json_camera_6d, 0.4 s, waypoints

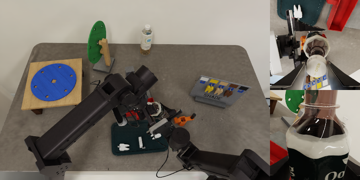R 87 76 774, -42 -74 53, 78 -59 -21, 58. L 46 58 653, 36 28 89, -41 -81 42, 32. Camera 873, 1 -50 -87
{"right": {"position": [0.087, 0.076, 0.774], "rotation": [-0.465, -0.328, -0.822, 0.781, -0.589, -0.206], "gripper": 0.058}, "left": {"position": [0.046, 0.058, 0.653], "rotation": [-0.836, 0.519, 0.175, -0.414, -0.808, 0.418], "gripper": 0.032}}

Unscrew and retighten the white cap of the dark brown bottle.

{"right": {"position": [0.112, 0.036, 0.807], "rotation": [-0.593, -0.344, -0.728, 0.756, -0.549, -0.356], "gripper": 0.046}, "left": {"position": [0.045, 0.057, 0.654], "rotation": [-0.834, 0.524, 0.173, -0.419, -0.805, 0.420], "gripper": 0.020}}
